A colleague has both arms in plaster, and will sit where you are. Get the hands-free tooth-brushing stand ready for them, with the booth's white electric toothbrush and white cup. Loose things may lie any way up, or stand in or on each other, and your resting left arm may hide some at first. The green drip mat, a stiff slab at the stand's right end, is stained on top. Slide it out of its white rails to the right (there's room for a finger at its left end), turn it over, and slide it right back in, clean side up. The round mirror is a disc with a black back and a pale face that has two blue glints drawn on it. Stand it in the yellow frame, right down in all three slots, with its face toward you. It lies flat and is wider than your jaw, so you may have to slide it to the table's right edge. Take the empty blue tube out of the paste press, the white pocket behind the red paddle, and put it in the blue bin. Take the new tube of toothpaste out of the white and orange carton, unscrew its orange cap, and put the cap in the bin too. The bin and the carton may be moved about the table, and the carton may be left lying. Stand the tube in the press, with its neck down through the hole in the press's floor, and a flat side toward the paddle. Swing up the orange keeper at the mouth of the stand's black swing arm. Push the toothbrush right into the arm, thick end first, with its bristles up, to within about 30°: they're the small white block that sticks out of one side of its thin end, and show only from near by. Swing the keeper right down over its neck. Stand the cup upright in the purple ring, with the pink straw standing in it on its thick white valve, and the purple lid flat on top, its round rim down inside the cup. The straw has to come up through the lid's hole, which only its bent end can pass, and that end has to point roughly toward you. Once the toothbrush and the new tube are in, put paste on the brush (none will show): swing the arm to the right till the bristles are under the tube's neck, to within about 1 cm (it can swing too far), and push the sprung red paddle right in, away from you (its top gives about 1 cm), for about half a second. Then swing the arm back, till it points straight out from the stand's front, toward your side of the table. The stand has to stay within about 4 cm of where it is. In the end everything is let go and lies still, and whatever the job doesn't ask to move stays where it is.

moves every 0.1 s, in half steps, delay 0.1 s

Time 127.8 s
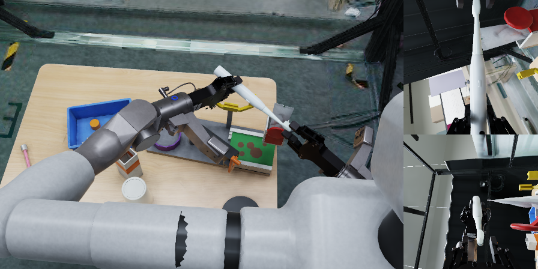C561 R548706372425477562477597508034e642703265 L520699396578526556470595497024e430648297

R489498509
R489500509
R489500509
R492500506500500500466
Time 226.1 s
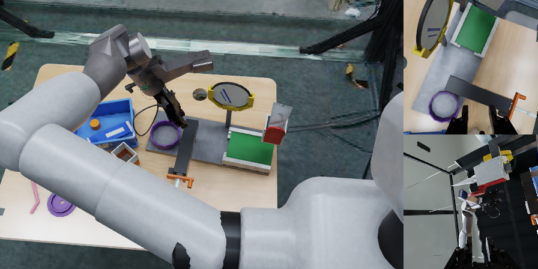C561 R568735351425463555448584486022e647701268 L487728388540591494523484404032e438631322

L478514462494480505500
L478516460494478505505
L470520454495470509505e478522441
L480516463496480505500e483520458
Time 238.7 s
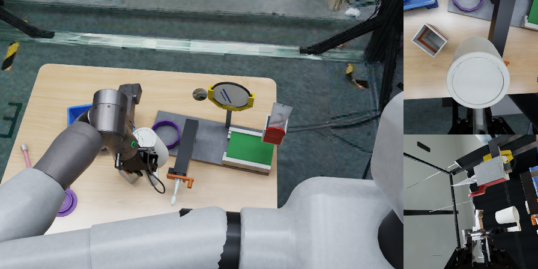C561 R568735351425463555448584486022e647701268 L468722350518598507598482502018e429633275

L531474536510490482490
L534480533512488481490e501486496
L547482537516484474490e502484492
Re492502491 L550492529517484472490
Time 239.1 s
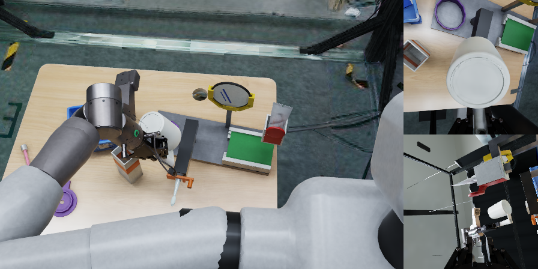C561 R568735351425463555448584486022e646701268 L476717358533593518594466509018e429632275

Re490502491 L551498524517486470490
L552508513515486469490
L552512513515484469490
L556518508515486469490
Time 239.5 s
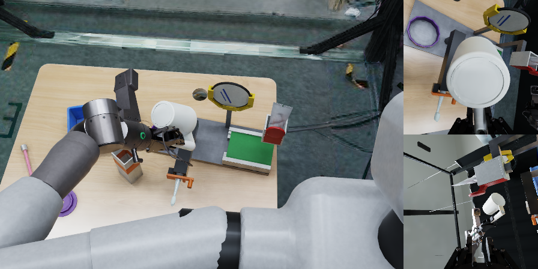C561 R569735351426462555447584486022e645701267 L487715365549580536582445511018e430631272

L555524504515488471490
R473498513501504496505 L547526497512490474490
R447494524503508490505 L543526494509492478490
R433486528505510491500 L539524495508492479490
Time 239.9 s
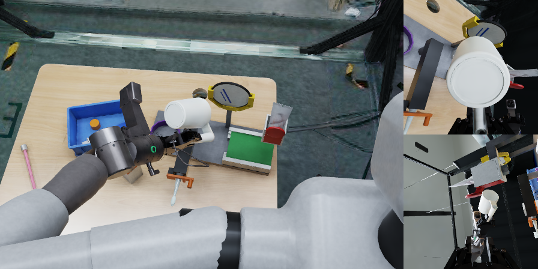C561 R567736352425464556449585487023e645701267 L496717369558565549570430510018e430632272

R459488517503508497500 L525520493503496488490
R459490519501508496506e465510492 L523522492503494488490
R445494525503510490506 L530520498510492482490
R433484530505512491500 L538528492510494480490
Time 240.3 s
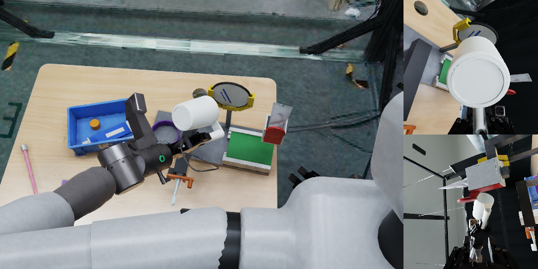C561 R555735357427469560455589492030e637704265 L503719370563552558560420507018e429633277

R459490517503506497500 L524524488503496488490
R458490517503506497506 L524524488503496488490
R445494525503508490506 L530520496510492482490
R434486526502508492500 L536528492510494482490
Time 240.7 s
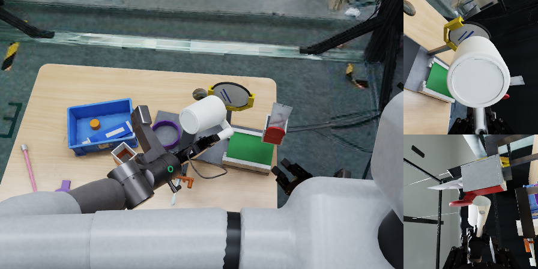C561 R545734362429472564460592496035e630706265 L508722371565540565550414503018e428635285

R457486519504506495500 L524526488503498490490
R464488514503506497506 L520522489502498492490
R468494518504506495506 L516516494505496489490
R464492514503504497500 L518520489503498490490
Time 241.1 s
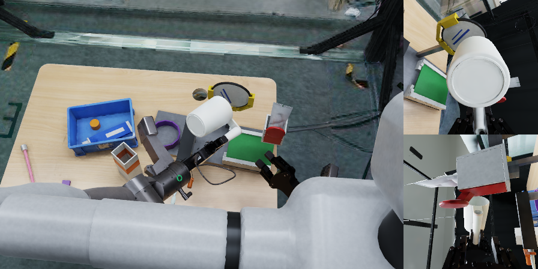C561 R536732366431474568464593500041e623707266 L513724372566530569542409499018e429640295

R473494513501504496500 L514518489502498494490
R478496510 L513514491501498496490
R483496508501502498500 L511512491501498496490
R485496508 L509510492499500496490
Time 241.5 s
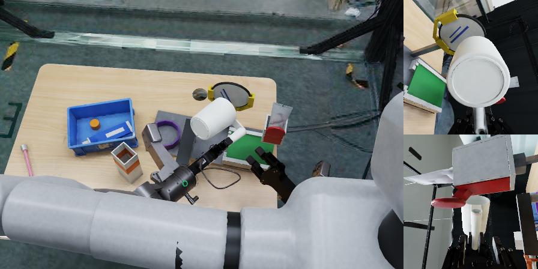C561 R531732368432475569466594501043e619707268 L516726372565525572538407497018e430643301

R484496506503502497500e502502515 L507512492499500496490e503516503
R486498506e505502518 L506510493501500496490
R484498504 L509506497503498497490
R493498504 L507504498
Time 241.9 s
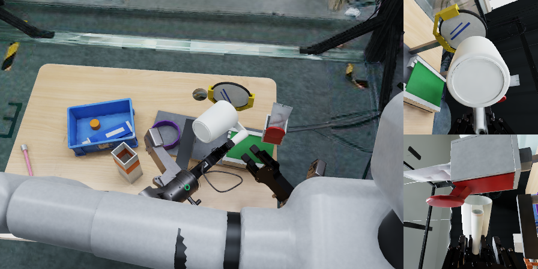C561 R528731369433475570468595502043e619708270 L517728371565523572535407497018e431646302

R497496503 L505502497
hold
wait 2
R487494515
R478490525
